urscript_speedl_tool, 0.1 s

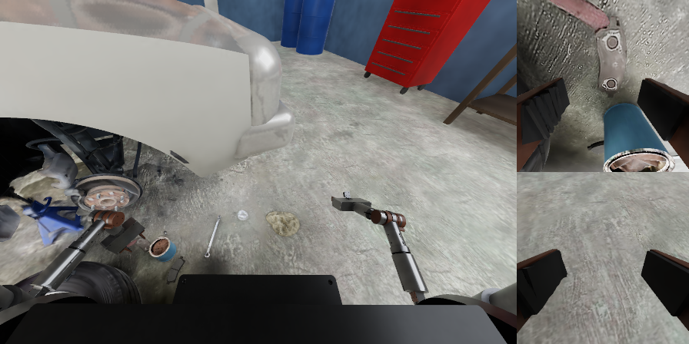R 453 782 503, -1 69 72, 100 2 0, 72. L -619 882 301, -1 100 0, 51 0 86, 67. Base. Head 0 48. Camera 969, 0 74 67, 100 -1 0

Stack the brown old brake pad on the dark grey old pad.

speedl(in_tool([0.000, 0.000, 0.000, 0.00, 0.00, 0.00]), a=5) # right
rq_move(0) # right
speedl(in_tool([0.047, 0.054, 0.110, 0.05, 0.25, 0.02]), a=5) # left
rq_move(21) # left
set_base([0.000, 0.000, 0.01])
set_head([0.00, 0.00])
